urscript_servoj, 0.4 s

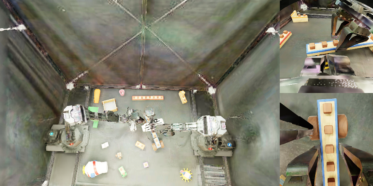R joints -5 11 22 -29 49 82, 111 -72 64, 39 12 -91, 36 -93 3, 31. L joints 19 19 37 23 -30 -15, 132 -24 63, 11 -87 -47, -99 -13 1, 0. Camera -219 11 1244, 44 0 -90, 3 -100 2
servoj([-0.0916, 0.1932, 0.3895, -0.5111, 0.8633, 1.4278]) # right
rq_move(104) # right
servoj([0.3342, 0.3277, 0.6487, 0.3928, -0.5175, -0.2589]) # left
rq_move(255) # left

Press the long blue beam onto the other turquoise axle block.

servoj([-0.1006, 0.1889, 0.3876, -0.5138, 0.8621, 1.4253]) # right
rq_move(255) # right
servoj([0.3383, 0.3298, 0.6507, 0.4090, -0.5181, -0.2696]) # left
